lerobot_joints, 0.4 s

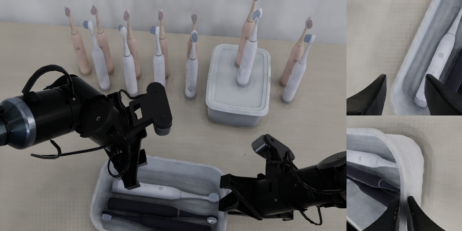R joints 11 98 -36 69 42 -43, 243 -116 66, 5 64 -77, -6 -77 -64, 7. L joints -37 102 -67 -4 40 37, 312 54 119, 24 -21 -95, -93 -32 -16, 42. Camera -3 -40 727, 54 5 -84, 9 -100 0
{"right_j1.pos": 10.7, "right_j2.pos": 98.5, "right_j3.pos": -36.1, "right_j4.pos": 68.6, "right_j5.pos": 41.7, "right_j6.pos": -43.3, "right_grip.pos": 7, "left_j1.pos": -37.5, "left_j2.pos": 101.7, "left_j3.pos": -66.5, "left_j4.pos": -3.5, "left_j5.pos": 40.4, "left_j6.pos": 36.5, "left_grip.pos": 42}

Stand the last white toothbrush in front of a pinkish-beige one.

{"right_j1.pos": 10.7, "right_j2.pos": 98.5, "right_j3.pos": -36.1, "right_j4.pos": 68.6, "right_j5.pos": 41.7, "right_j6.pos": -43.3, "right_grip.pos": 1, "left_j1.pos": -47.0, "left_j2.pos": 113.0, "left_j3.pos": -80.4, "left_j4.pos": 6.6, "left_j5.pos": 62.1, "left_j6.pos": 39.0, "left_grip.pos": 43}
